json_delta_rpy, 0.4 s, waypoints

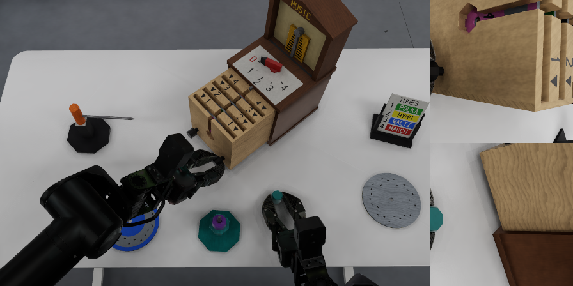R 413 -138 15, 88 17 -45, 19 -98 -1, 23. L 485 -3 47, 52 -62 -58, -77 -64 0, 18. Camera 139 -4 858, 44 1 -90, 0 -100 -1

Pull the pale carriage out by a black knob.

{"right": {"position": {"x": 0.0, "y": 0.1, "z": 0.1}, "grip": 0.00}, "left": {"position": {"x": -4.9, "y": 5.8, "z": 1.0}, "rotation": {"roll": -0.2, "pitch": -0.1, "yaw": 0.1}, "grip": 0.00}}
